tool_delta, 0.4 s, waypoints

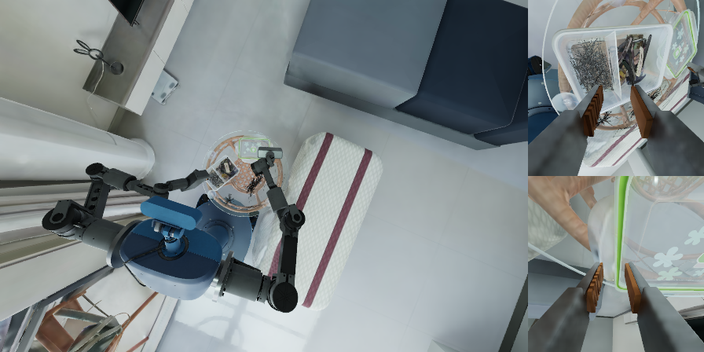R 39 1142 210, 3 93 38, -100 1 5, 21. L -312 1035 28, 40 90 18, 76 -44 48, 26. Camera 1168, 0 100 3, 100 0 0

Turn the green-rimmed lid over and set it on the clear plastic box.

R501500503500500500479 L508522496492490504501
